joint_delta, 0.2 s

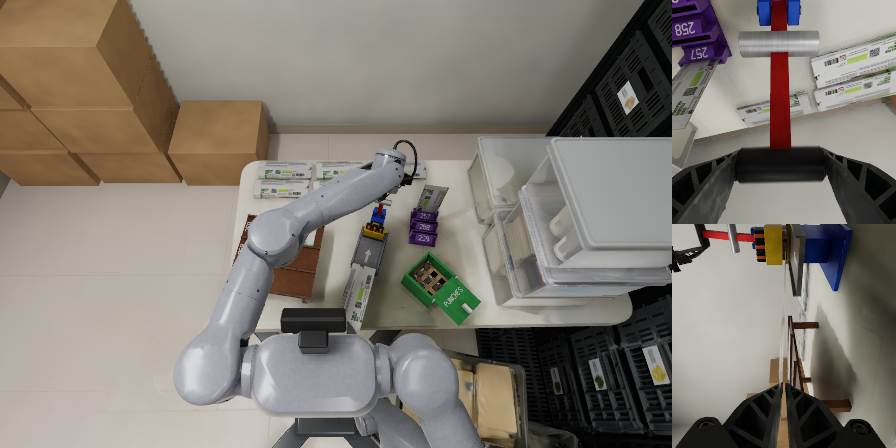R joints 28 64 -119 -114 95 -23 42, 167 -77 108, 96 26 -5, -6 2 -100, 1. L joints -4 -107 0 -41 41 -41 -59, 578 -204 295, 54 -18 -82, 31 95 0, 56. Camera -91 -32 1212, 48 -1 -88, -1 -100 1

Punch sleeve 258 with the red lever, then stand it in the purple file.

R500500500500500500500499 L499516493464485510475459
